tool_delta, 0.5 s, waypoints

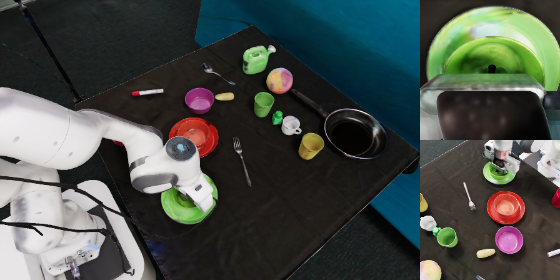R -71 814 319, 0 100 0, 69 0 -72, 49. Camera 860, 0 84 54, 100 0 0

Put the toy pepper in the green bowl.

R505505501500501499458
